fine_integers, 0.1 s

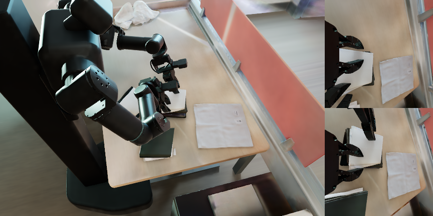R 345 72 79, 43 -3 -90, -26 -96 -9, 45. L 433 188 80, 38 -19 -90, -34 -94 6, 41. Camera 116 -663 1122, 15 57 -81, 97 -25 0
34478,7224,7891,-30015,4325,-6871,4471,43349,18839,7974,29032,-4937,6305,4121

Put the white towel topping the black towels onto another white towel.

34479,7326,7743,-30033,4337,-6867,0,43297,18986,7753,29071,-4942,6314,0
